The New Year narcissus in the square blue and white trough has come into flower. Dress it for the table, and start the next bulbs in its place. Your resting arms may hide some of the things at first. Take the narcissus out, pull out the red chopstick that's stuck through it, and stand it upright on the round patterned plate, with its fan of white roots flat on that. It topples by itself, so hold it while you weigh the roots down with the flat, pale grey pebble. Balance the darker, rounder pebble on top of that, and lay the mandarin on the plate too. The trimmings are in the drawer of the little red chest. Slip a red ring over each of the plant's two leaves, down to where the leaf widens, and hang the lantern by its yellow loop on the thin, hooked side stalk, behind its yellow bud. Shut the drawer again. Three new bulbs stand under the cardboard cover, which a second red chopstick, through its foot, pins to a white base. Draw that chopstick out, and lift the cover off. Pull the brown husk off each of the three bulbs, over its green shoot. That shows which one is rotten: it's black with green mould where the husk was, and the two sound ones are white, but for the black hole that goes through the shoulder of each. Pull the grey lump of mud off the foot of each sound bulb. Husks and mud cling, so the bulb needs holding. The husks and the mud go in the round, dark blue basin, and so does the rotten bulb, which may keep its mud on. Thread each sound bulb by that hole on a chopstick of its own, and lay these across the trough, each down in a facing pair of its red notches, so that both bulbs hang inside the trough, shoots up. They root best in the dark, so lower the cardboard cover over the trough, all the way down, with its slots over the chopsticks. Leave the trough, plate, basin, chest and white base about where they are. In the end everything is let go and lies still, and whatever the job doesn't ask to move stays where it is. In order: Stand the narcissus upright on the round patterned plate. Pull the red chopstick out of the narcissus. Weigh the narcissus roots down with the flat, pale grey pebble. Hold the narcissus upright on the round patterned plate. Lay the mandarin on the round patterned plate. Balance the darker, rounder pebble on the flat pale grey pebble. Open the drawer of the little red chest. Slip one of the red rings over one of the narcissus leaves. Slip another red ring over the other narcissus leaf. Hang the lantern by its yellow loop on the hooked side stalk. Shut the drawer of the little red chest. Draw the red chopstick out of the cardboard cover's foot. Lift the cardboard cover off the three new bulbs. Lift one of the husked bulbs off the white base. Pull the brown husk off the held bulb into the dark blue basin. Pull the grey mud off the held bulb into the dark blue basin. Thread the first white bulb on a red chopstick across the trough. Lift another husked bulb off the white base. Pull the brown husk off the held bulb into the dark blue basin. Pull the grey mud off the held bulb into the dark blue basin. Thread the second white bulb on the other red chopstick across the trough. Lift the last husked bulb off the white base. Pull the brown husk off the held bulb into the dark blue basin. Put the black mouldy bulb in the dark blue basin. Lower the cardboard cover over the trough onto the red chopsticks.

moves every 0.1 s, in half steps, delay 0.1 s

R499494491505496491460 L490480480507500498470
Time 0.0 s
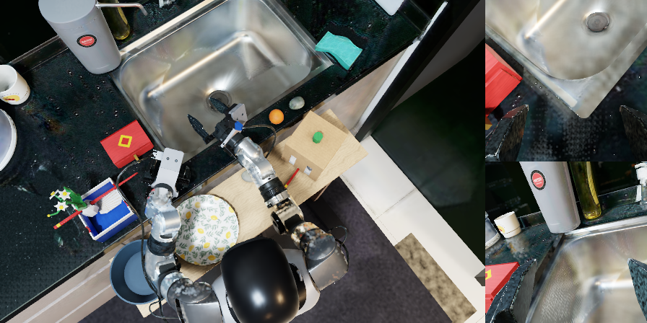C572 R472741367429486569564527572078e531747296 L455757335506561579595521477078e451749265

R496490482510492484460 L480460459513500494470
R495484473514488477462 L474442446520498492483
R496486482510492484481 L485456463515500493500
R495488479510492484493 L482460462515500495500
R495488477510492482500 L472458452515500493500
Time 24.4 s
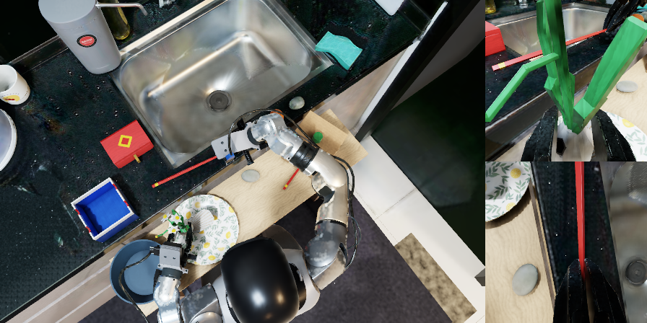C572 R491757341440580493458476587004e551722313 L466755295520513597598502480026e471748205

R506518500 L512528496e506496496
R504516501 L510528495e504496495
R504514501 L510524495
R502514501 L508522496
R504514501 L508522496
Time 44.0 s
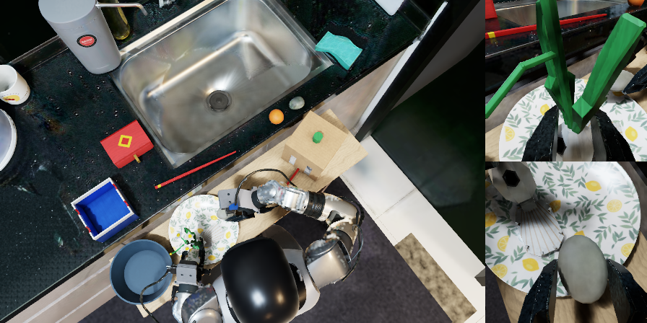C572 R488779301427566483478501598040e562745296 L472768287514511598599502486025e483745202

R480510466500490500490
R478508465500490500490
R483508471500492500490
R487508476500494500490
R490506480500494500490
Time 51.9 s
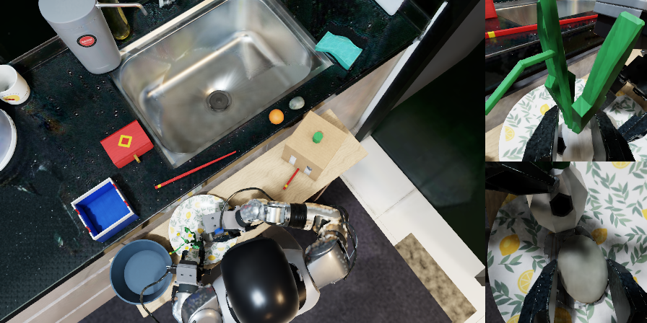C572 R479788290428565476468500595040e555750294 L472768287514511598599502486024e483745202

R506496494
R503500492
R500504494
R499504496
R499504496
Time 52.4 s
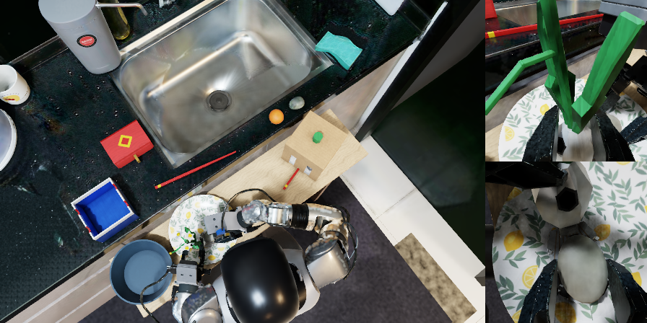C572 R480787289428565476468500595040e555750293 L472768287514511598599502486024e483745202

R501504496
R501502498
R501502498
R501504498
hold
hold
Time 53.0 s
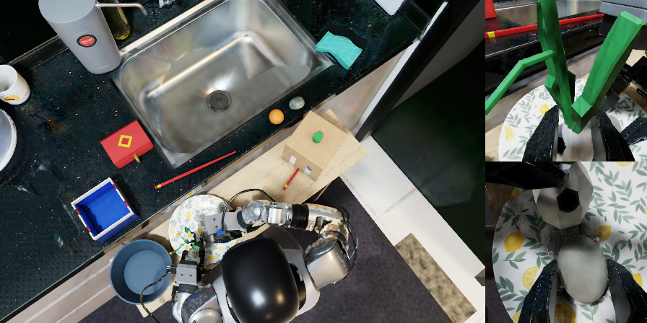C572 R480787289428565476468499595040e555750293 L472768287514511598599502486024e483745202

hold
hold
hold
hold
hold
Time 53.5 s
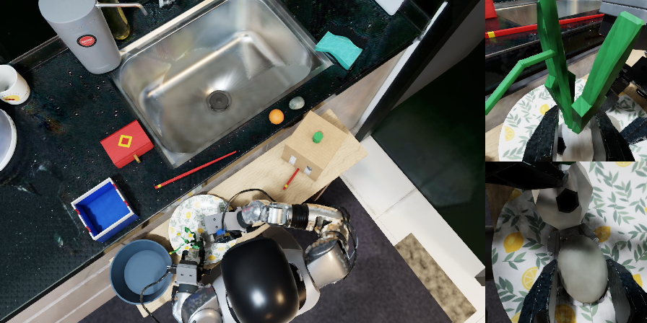C572 R480788289427564476468499595040e556750293 L472768287514511598599502486024e483745202

hold
hold
R503502499500500500514
R503502499500500500513
R501500498500500500511
hold
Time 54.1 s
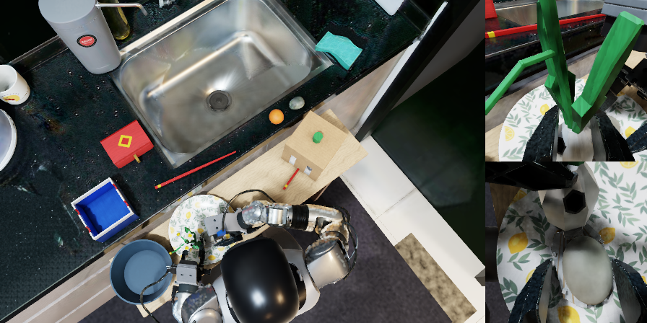C572 R480788288427564475467500595052e556750293 L472768287514511598599502486024e483745202

R501500504
R501500504
R502500505
R503500503
R501500504
R501500504
R502500505
R502500505
R501500503
R501500504
R502500505
R503500503
hold
R501500504
R501500504
R502500505
R502500505
R501500504
R502500505
R502500505
R501500504
R501500504
R502500505
R502500505
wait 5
L500500500500500500523
L500500500500500500523
L500500500500500500518
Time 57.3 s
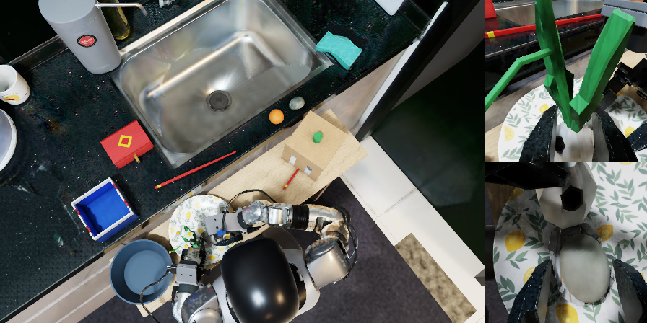C572 R480788289428565476469500595052e556750293 L472768287514511598599502486043e483745202

R496498499
R496498499
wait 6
R502484501 L497502501497504497500
R504468501 L497502503494510494500
R517446506 L494502506491512490500
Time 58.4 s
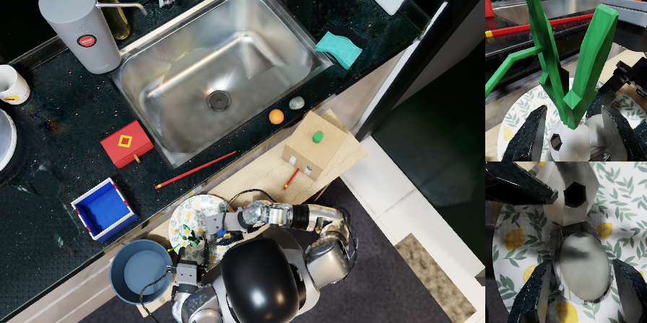C572 R481787290428565477469499595052e557750293 L472768287517513598598500482046e481745202

R529432514 L492500506493510491500
R527442514499500502500 L494500506494506494500
R528452529499508502500 L494500504
R533460545499514502500 L495498502
R542462561501518503500 L496498501
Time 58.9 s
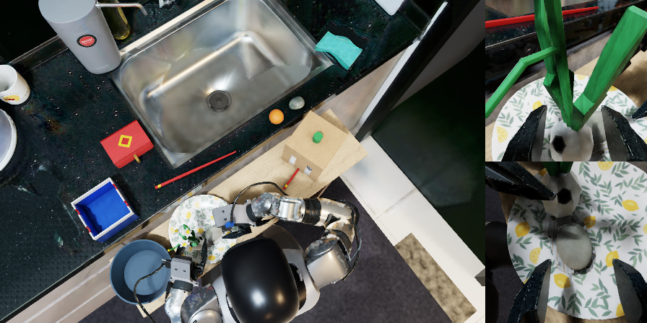C572 R488776296427566481474499596052e562746295 L472769287523516596597495478046e477745202

R527476539499510502500 L496496501
R524474540499512502500 L496498501
R530472549499514502500 L497498501
R541468565499520502500
R530480542497514501500 L497498501
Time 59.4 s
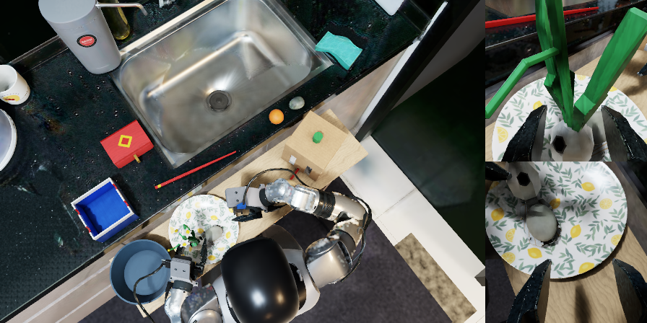C572 R495771307426566489484498599052e568742296 L472769287523516596597495477046e477745202

R527476545497514503510 L496498501
R532472554497516501510 L496498501
R542466568500520500505
R528474546499514502500
R528474548499514502500
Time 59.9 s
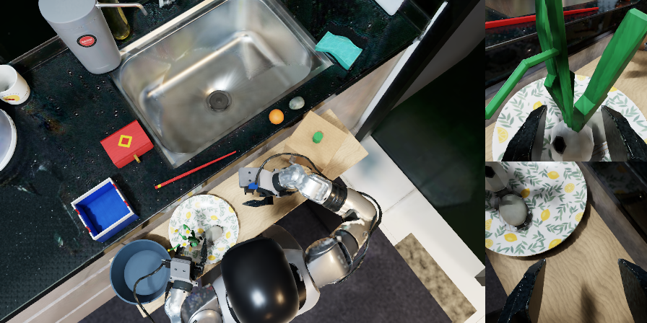C572 R502767317425566497495499600062e572737296 L472768287523516596597495478046e477745202

R533468556501516503500
R543464570501520503500
R526468552503514503500
R524468553501514503500
R530464559501516503500
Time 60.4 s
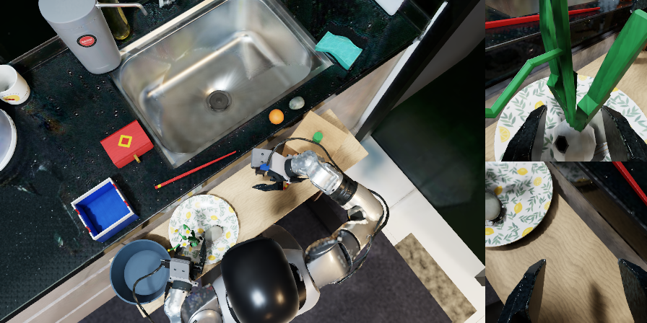C572 R509763327425566504505500600062e574733297 L471768287523516596597495478046e477745202

R542458574501520503500
R528468552503514503500
R528468554503514503500
R533466564503518503500
R541460578504522501500
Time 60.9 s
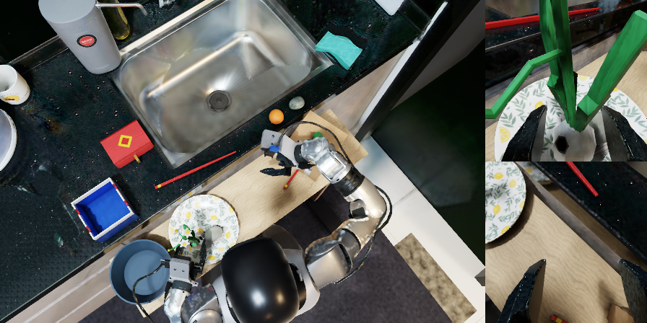C572 R516758338426566512517501599062e574730299 L471768287523516596597495478046e477745202

R531470557504516501500
R533472556502514501500
R537472564502516501500
R542470574504520501500
R533478556502516501500
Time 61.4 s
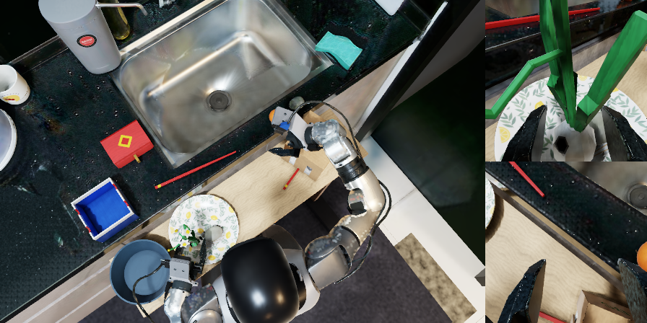C572 R522754351428566520528501596062e572726302 L471768287523516596597495478046e477745202

R528480546502514501500
R523482542502512501500
R522480541504510501500
R519482536502508501500
R517484531502508501500
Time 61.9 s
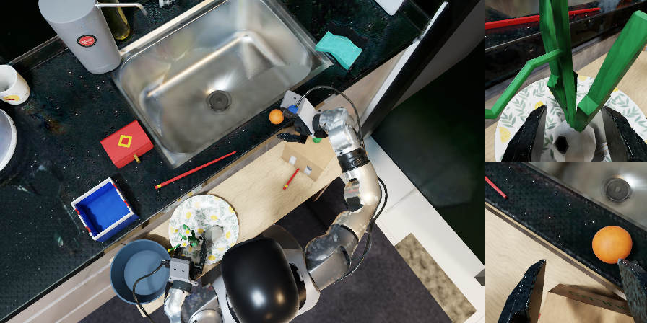C572 R527752359430567526536502593062e569723305 L471768287523516596597495478046e477745202

R512484525504506501500
R511484523504506501500
R509480522503504503500
R507480522503504503500
R510482520503506503500
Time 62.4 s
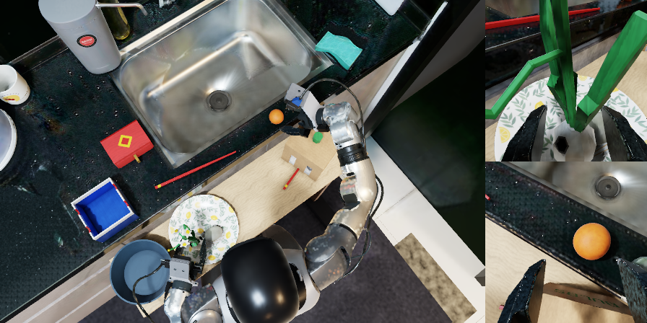C572 R530752364431567528540502592062e567721307 L471768287523516596597495478046e477745202

R505484515
R503484510
R499482508
R497482508
R500482506
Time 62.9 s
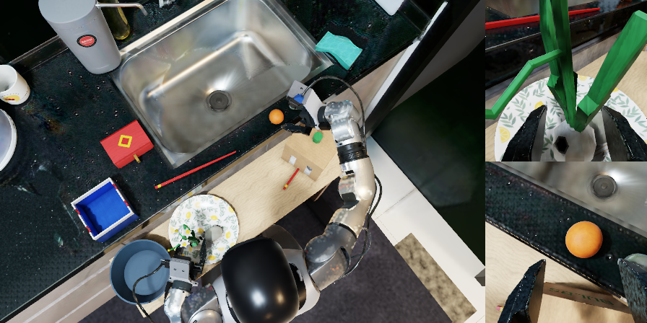C572 R531752364432567529541503591062e566721308 L471768287523516596597495478046e477745202

R498482506
R498482506
R500482506
R498482506
R500482506
R498482506
R498482506
R498482506
R500482506
R498482506
R498486506
R498486506
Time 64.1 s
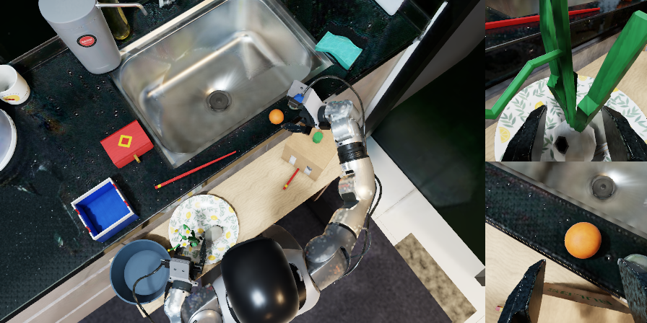C572 R530752365432567529541502591062e566721308 L471768287523516596597495478046e477745202

R501486504
R501488504
R499488504
R501488504
R501488504
R501488504
R501488504
R501488504
R488502511 L500500500500500500460
R480512516504500501500 L502500501500500500460
R479516518 L500500500500500500468
R486516516 L500500500500500500477
R487514512 L500500500500500500477
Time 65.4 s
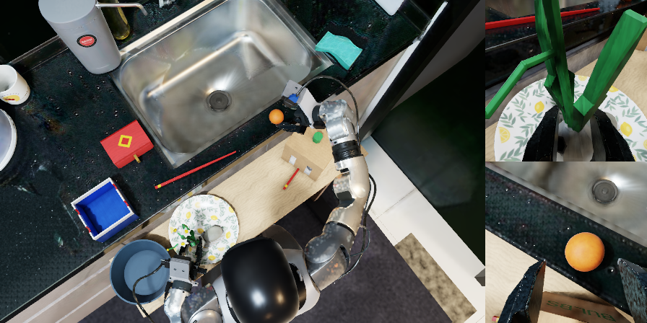C572 R527755366431566529540502592062e563722309 L471768287523516596597495478024e477745202

R486512510 L500500500500500500477
R488508509
R488506509
R490506509
R490506509
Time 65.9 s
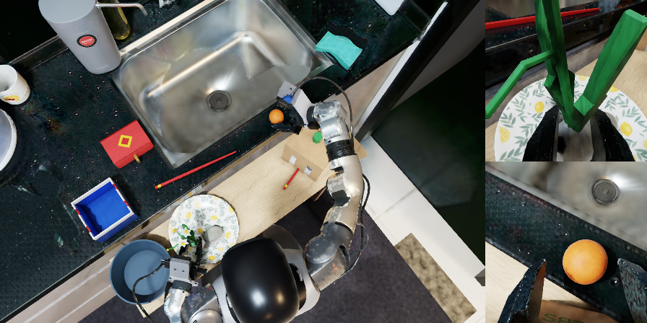C572 R524758367431566529540502591062e560723310 L471768287523516596597495478024e477745202

R491504507
R494500506
R496496505
R497494503
R497494503
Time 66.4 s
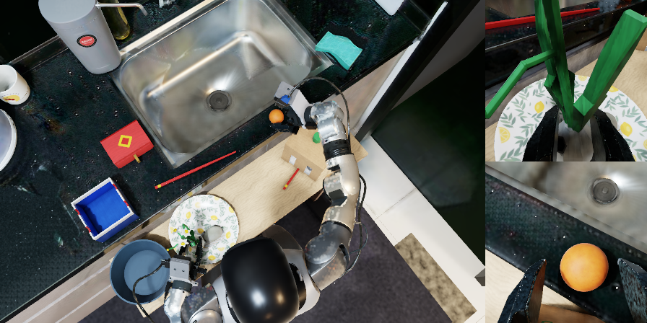C572 R524760368431567529541502591062e559724310 L471768287523516596597495478024e477745202

R497492503
R497494503
R497494503
R497494503
R497492503
R497492503
R497492503
R497492503
R497492503
R497494503
R497494503
R497492503
R497492503
R497494503
R499494504
R497494503
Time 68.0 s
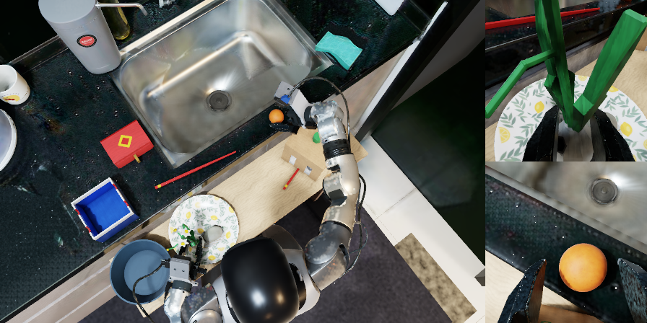C572 R524760368432567530541502591062e559724310 L471768287523516596597495478024e477745202

R497492503
R497492503
R496494501
R497494503
R495492502
R499494502
R499494502
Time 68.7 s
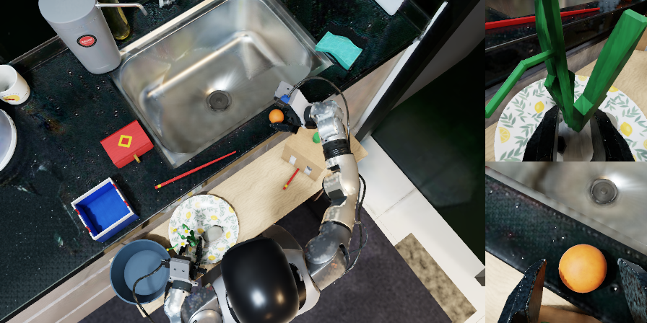C572 R523760368432567530541501591062e559724310 L471768287523516596597495478024e477745202

R497494501503498499460
R499494502503498499460
R499494502503498499474
R499494502502500501492
R499494502502500501492
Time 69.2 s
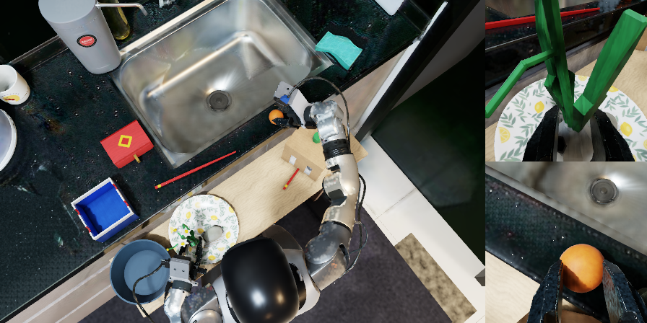C572 R524760369432567530541501591031e559724310 L471768287523516596597495478024e477745202

R499494504502500501492
R499494502
R499494502
R499494502
R499494502
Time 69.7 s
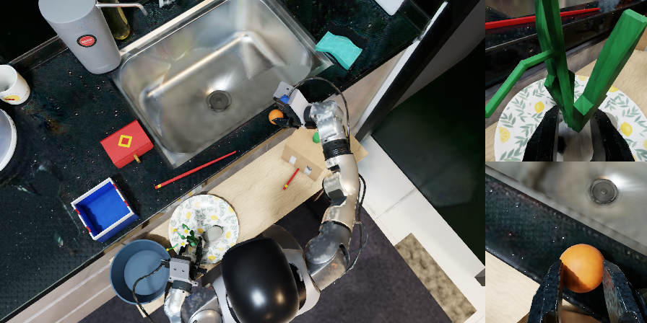C572 R524760369432567530541501591031e559724310 L471768287523516596597495478024e477745202

R499494502
R499494502
R499494502
R499494502
R499494502
R499494502
R499494502
R499494502
R497494501
R497496501
R497496501
R497496501
R497494501
R497496501
R497496501
R497496501
R497494501
R497494501
R497496501
R497496501
R497494501
R497494501 L499498502
R497496501 L497496501503498503490
R497496501 L496496501505496504490
R497496501 L493496502506494506490
R497496501 L493498502506496506490
R497496501 L496498501504496506490
R497496501 L496498501504496506490
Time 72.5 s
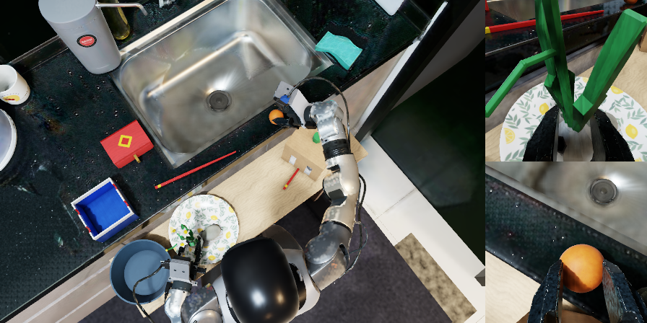C572 R524760369432567530541501591031e559724310 L470768288520514597598498480024e478746203

R497496501 L496498501504496506490
R497496501 L497502501504498506490
R497496501 L499502502
R497496501
R497494501
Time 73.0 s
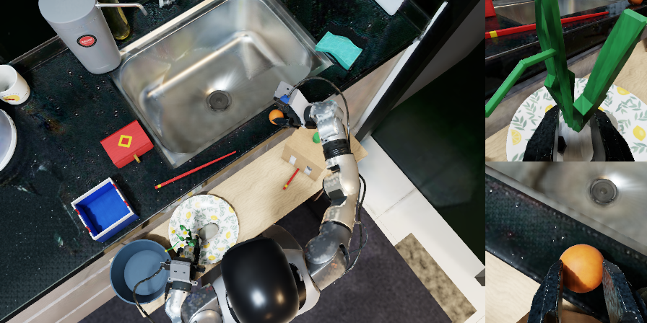C572 R524760369432567530541501591031e559724310 L469768288518512598598501482024e479746203

R497496501
R497496501
R497496501
R497496501
hold
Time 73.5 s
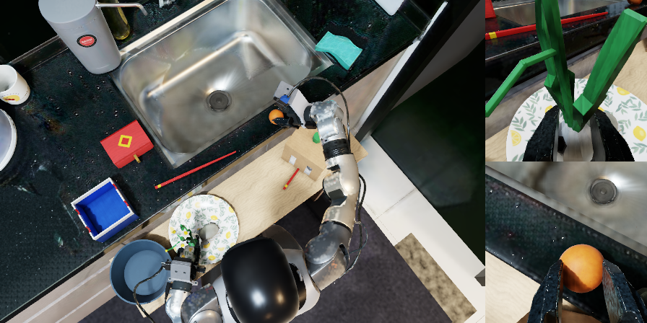C572 R523760369432567530540501591031e559723311 L469768288518512598598502482024e479747203

hold
hold
hold
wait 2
L501502498498500499521
L501502498498500499521
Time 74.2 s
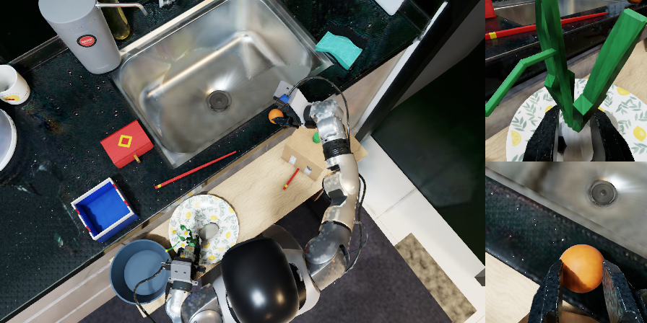C572 R523759369431566530540500591030e559723311 L469768288518512598598502482026e479747203

L500500500500500500516
hold
hold
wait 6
R493476483500498500490 L495494477
R485452465500496500490 L492488455
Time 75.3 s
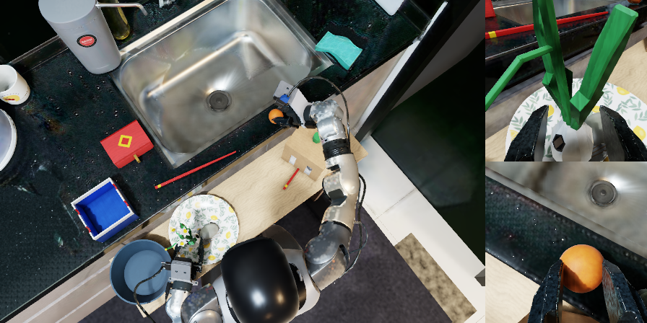C572 R523758369432566531541500591030e560723310 L470768287518512598598502482043e479745203

R482462466 L490488463
R476486453496494499490 L487482470
R474500440496494499490 L486482468503500503500
R468500423496490499490 L481478457505500504500
R477496445498494499490 L485484471
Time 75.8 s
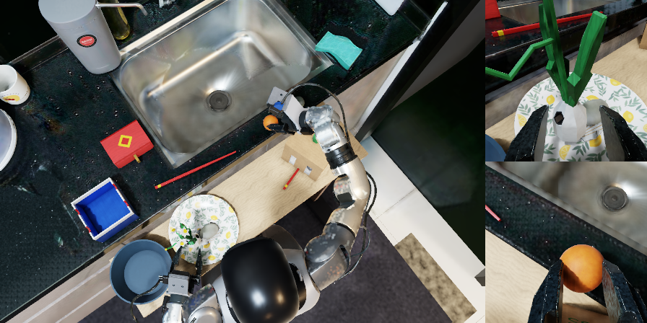C572 R517753357430567525535500594030e565725307 L468765278518512598598503481043e480739199

R478498448500494500490 L475472470509500510500
R476504443500494500490 L466458463513500517500
R468508427498492499490 L457446453518500521500
R477504450 L467460467514500515500
R477508450498494499490 L467462478514502515500
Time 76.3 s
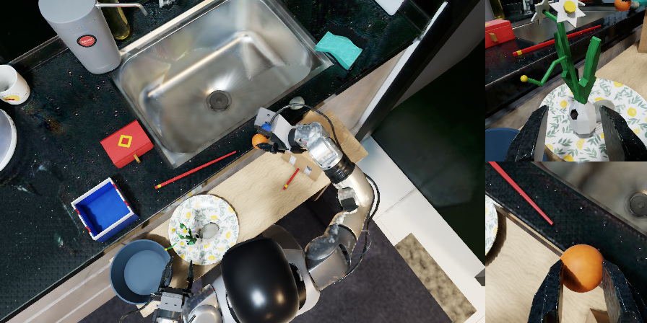C572 R510752345429567521528500596030e567729305 L463757271519504598597515480043e480735197

R474514446498494499490 L469462481515506518500
R465518431497492501490 L465458479516506520500
R479512452 L472470484512502515500
R478516454498496499490 L473472493512504515489
R472522452498494499490 L473472497516508516489
